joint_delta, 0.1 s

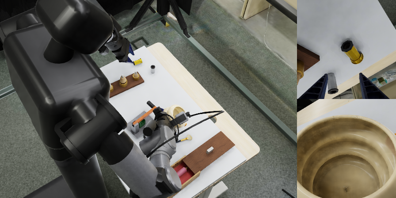R joints -25 -40 62 -92 5 22 6, 374 -55 77, 62 47 -63, 5 -82 -56, 99. L joints -17 45 -21 -77 49 46 -59, 435 340 74, 42 -8 -91, 62 75 21, 45. Camera -134 -641 1369, 32 47 -83, 83 -56 0

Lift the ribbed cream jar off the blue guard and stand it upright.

R497563468605657454434459 L518440560563493443400499
